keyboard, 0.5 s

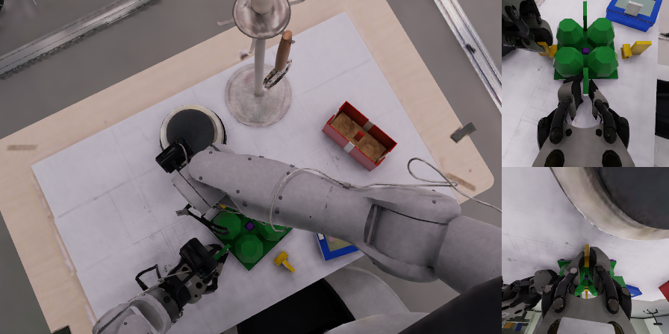R -68 1000 127, -2 100 3, 72 -1 69, 8. L -63 1001 0, 62 53 58, 69 0 -72, 9. Camera 1024, 0 98 18, 100 0 0

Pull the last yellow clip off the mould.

R> a10 f1 w11 z20 L> x9
